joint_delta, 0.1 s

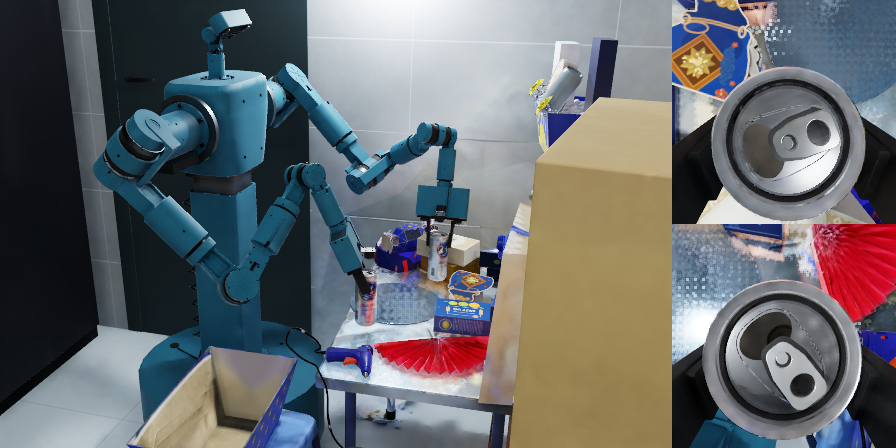R joints 135 -96 43 104 19 -117 -140, 472 -171 134, 39 13 -91, 31 -95 0, 52. L joints -135 -94 124 -80 -40 101 39, 582 159 132, 3 -39 -92, -100 -9 0, 52. Camera 947 -1677 863, -32 88 -34, 94 34 0

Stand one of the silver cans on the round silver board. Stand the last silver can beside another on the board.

R507493498483504510495498 L500500500500500500500497
